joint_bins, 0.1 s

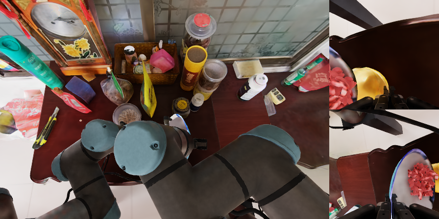R joints 117 -106 123 -102 -114 36, 292 -177 419, 12 -40 -91, 17 91 -38, 4. L joints 28 -78 132 -161 -99 -64, 309 -42 255, 0 -32 -95, 0 95 -32, 3. Camera 227 -82 939, 32 -5 -95, -7 -100 3

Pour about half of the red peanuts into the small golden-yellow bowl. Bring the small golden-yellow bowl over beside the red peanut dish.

114 119 136 121 140 114 1 128 128 128 128 128 128 1
